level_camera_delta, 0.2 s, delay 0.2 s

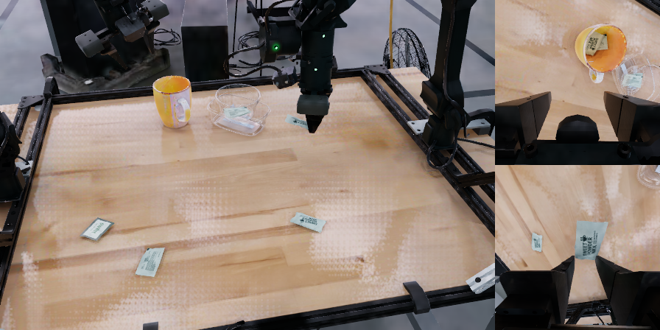R 130 497 773, 2 100 -8, 16 8 98, 31. L -227 407 884, 20 96 21, 81 -28 52, 57. Camera 616, 0 61 79, 100 0 0

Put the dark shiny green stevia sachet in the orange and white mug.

R500500500500500500487 L509521481492511503501
